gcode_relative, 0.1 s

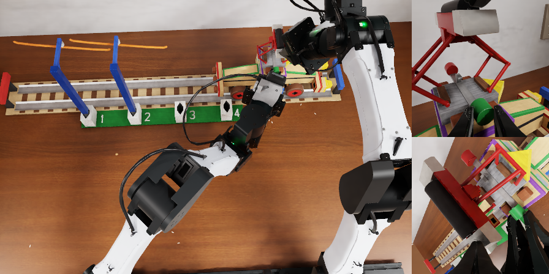R 495 -175 248, 47 37 -80, -63 -50 -60, 0. L 485 -167 162, 90 -44 3, -44 -90 -1, 18. Camera 29 22 899, 37 -1 -93, -4 -100 0

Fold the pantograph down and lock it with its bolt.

T1 G91 G1 X1.0 Y-1.0 Z-6.4 A-0.5 B0.2 C-0.1 S0.0
T2 G91 G1 X0.0 Y0.0 Z0.0 A0.0 B0.0 C0.0 S11.2
